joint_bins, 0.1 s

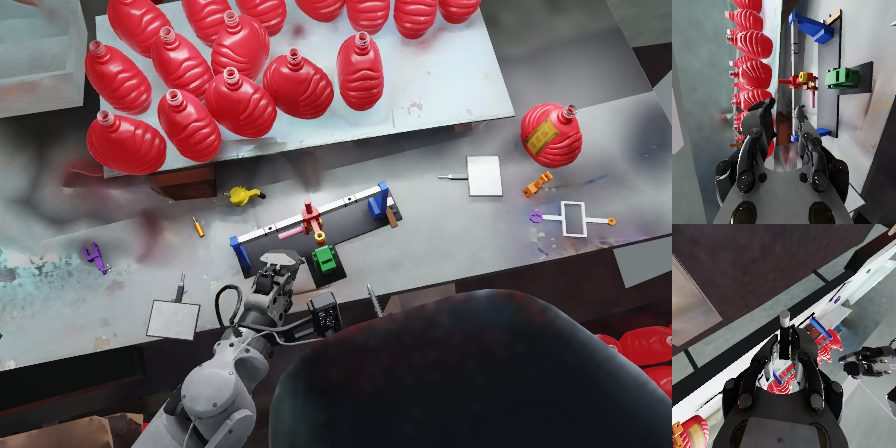R joints -129 -77 86 -124 136 6 -43, 209 -91 57, 47 62 -63, -10 75 66, 17. L joints 84 -52 -50 -125 129 -19 -24, 389 52 207, 76 -53 -38, -48 -4 -88, 24. Camera 163 35 1042, 31 -8 -95, -26 -97 0

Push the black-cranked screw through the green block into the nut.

132 126 124 130 126 127 128 0 128 128 128 128 128 128 128 53
